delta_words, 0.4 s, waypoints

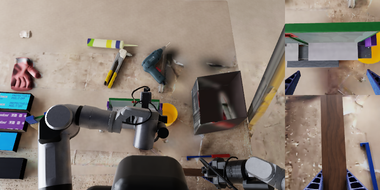R 255 1101 120, -59 80 6, 4 -4 100, 32. L 4 969 342, 2 87 50, 100 0 -4, 102. Camera 1173, -1 91 41, 100 1 0

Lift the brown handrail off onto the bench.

R right 4 down 38 near 2 tipnear 3 ccw 1 tipright 4 close 32 L down 1 near 1 tipaway 0 open 1
